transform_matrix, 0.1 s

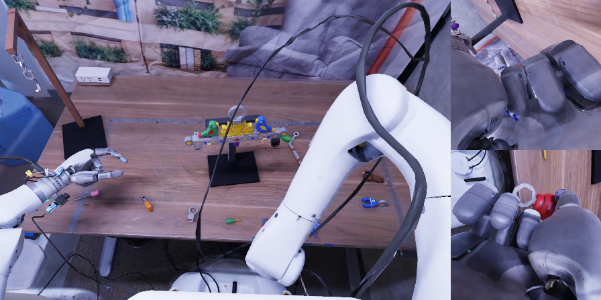R 335 -89 79, 61 47 -63, 38 53 76, 36, tips -51 -142 240, -49 -189 241, -19 -135 143, 4 -133 146, 21 -137 140. L 446 330 184, -5 -92 -39, 94 9 -34, 41, tips -83 141 217, -84 193 218, -35 141 113, -14 141 110, 7 145 107. Camera 30 10 881, 58 4 -81, 6 -100 0
right matrix: -0.695 0.376 0.613 0.335 0.704 0.529 0.474 -0.089 -0.146 0.761 -0.632 0.079; gripper: 0.036; thumb: -0.051 -0.142 0.240; index: -0.049 -0.189 0.241; middle: -0.019 -0.135 0.143; ring: 0.004 -0.133 0.146; little: 0.021 -0.137 0.140
left matrix: -0.346 0.937 -0.052 0.446 0.387 0.092 -0.917 0.330 -0.855 -0.338 -0.395 0.184; gripper: 0.041; thumb: -0.083 0.141 0.217; index: -0.084 0.193 0.218; middle: -0.035 0.141 0.113; ring: -0.014 0.141 0.110; little: 0.007 0.145 0.107

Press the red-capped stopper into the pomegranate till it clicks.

right matrix: -0.614 0.501 0.610 0.315 0.789 0.392 0.473 -0.062 -0.002 0.772 -0.636 0.089; gripper: 0.000
left matrix: -0.346 0.937 -0.052 0.446 0.387 0.092 -0.917 0.330 -0.855 -0.337 -0.395 0.184; gripper: 0.040; ring: -0.014 0.141 0.109
